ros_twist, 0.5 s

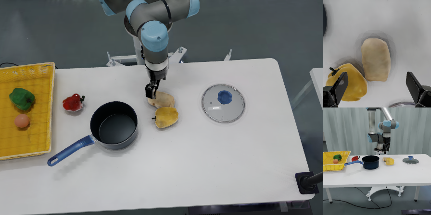R 378 258 99, 0 1 -100, -100 -5 0, 88. Camera 829 523 992, -39 -22 -90, -46 89 -2

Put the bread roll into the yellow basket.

twist: {linear: {x: 0.000, y: 0.000, z: -0.057}, angular: {x: 0.00, y: 0.00, z: 0.00}}
gripper: {position: 0.088}
